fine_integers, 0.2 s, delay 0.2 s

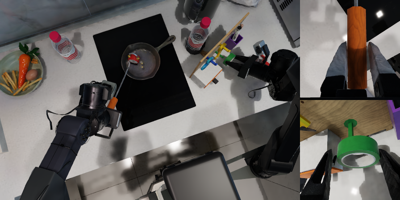R 376 -378 75, 75 50 -42, 27 -82 -50, 53. L 354 118 180, 21 -17 -96, -62 -78 1, 22. Camera 230 24 906, 15 -6 -99, -38 -93 0
37590,-37846,7472,-22398,-81,-11924,5269,35391,11784,18020,28530,-9899,3867,2239

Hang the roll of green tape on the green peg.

39534,-36982,7567,-22402,-166,-11908,1196,35382,11761,18019,28523,-9913,3870,26
